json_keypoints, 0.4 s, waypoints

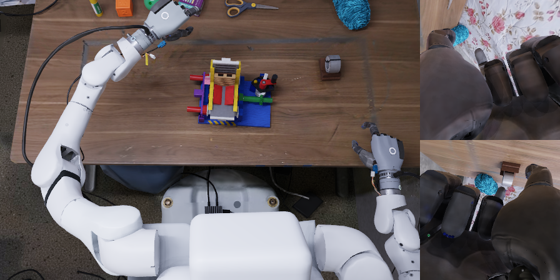R 343 -423 119, 57 13 -81, -74 51 -43, 40, tips -60 -143 231, -58 -194 231, -25 -142 130, -7 -151 124, 12 -154 121. L 673 89 262, 55 -38 -74, 62 -41 67, 36, tips -55 142 227, -56 189 228, -20 146 129, -1 148 123, 18 153 118. Camera -14 54 1279, 29 -1 -96, -2 -100 0
{"right": {"points": [275.4, -439.2, 216.4, 365.7, -438.6, 131.9, 320.9, -407.8, 105.7], "thumb": [-59.8, -143.4, 230.8], "index": [-58.4, -193.9, 231.0], "middle": [-25.3, -141.9, 130.5], "ring": [-7.0, -150.5, 123.6], "little": [12.2, -154.5, 120.9]}, "left": {"points": [607.1, 133.6, 351.3, 691.0, 77.2, 280.8, 655.8, 100.0, 243.2], "thumb": [-54.7, 142.4, 227.5], "index": [-55.6, 188.6, 227.8], "middle": [-20.4, 145.6, 129.1], "ring": [-1.0, 148.5, 123.3], "little": [18.1, 153.2, 118.4]}}

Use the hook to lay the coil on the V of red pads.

{"right": {"points": [240.0, -556.6, 187.0, 322.6, -547.8, 95.4, 288.7, -499.1, 89.0]}, "left": {"points": [607.2, 133.7, 351.4, 691.5, 76.9, 281.4, 655.4, 100.3, 242.8], "thumb": [-54.7, 143.0, 227.4], "index": [-55.3, 187.8, 227.7]}}
